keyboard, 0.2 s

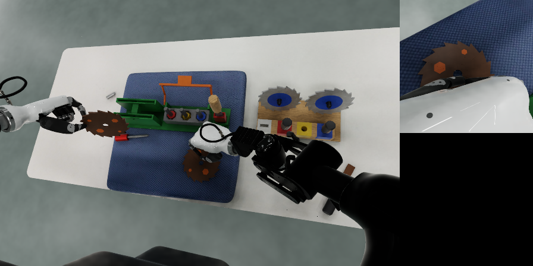R -141 674 108, -51 76 -41, -72 -11 68, 0, tips -36 136 215, -32 151 203, -40 120 159, -60 125 150, -80 130 142. L -400 502 173, 64 75 -16, -12 31 94, 3, tips 36 135 218, 33 155 206, 41 123 159, 61 128 151, 82 135 145. Camera 745, -20 95 25, 98 20 0

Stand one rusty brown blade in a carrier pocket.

L> d2 r1 w11 i2 e2 j2 x3
